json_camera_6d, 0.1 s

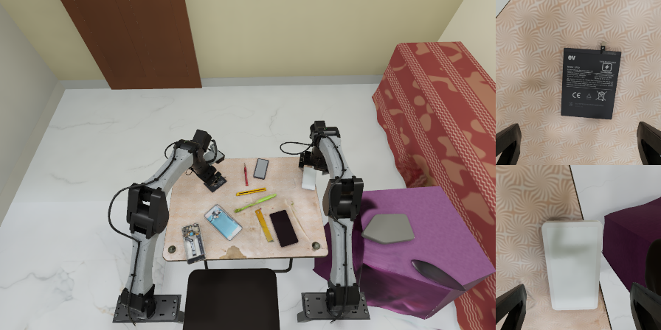R 276 23 1093, 2 52 85, 97 19 -14, 84. L -167 44 1066, 13 39 91, 75 56 -35, 92. Camera 983, -1 -55 -83
{"right": {"position": [0.276, 0.023, 1.093], "rotation": [0.230, -0.832, 0.505, 0.973, 0.185, -0.138], "gripper": 0.084}, "left": {"position": [-0.167, 0.044, 1.066], "rotation": [0.649, -0.727, 0.223, 0.750, 0.563, -0.346], "gripper": 0.092}}

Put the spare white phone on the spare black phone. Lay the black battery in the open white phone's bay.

{"right": {"position": [0.272, 0.031, 1.087], "rotation": [0.232, -0.811, 0.537, 0.972, 0.183, -0.144], "gripper": 0.083}, "left": {"position": [-0.149, 0.049, 1.085], "rotation": [0.715, -0.661, 0.228, 0.687, 0.602, -0.407], "gripper": 0.089}}
